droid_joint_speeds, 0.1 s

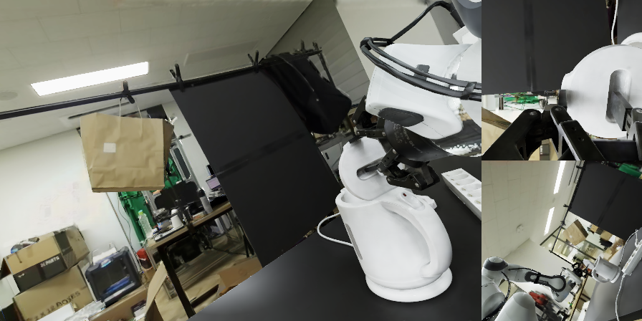R joints 52 19 -19 -136 -120 120 71, 598 186 250, 94 -29 -17, -16 5 -99, 50. Camera 307 507 326, 93 -37 0, -34 -84 -42

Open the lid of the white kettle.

[0.00, -0.02, 0.00, 0.00, -0.01, -0.02, 0.00, 0.25]
